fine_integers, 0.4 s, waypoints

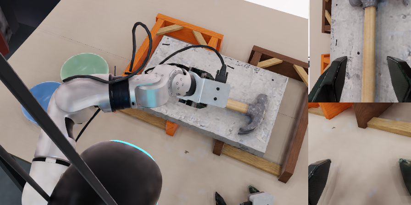R 265 -145 21, 70 65 -30, 61 -76 -21, 82. L 397 -10 179, 53 -37 -76, -83 -5 -55, 48. Camera -99 -105 893, 49 23 -84, 42 -91 0
26481,-14467,2054,-20959,-5669,-14087,8160,39716,-960,17857,-19324,20635,-10139,4751

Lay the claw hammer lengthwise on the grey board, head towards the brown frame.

26483,-14466,2063,-20956,-5664,-14088,8160,39738,-1091,18238,-19248,20616,-10307,4788
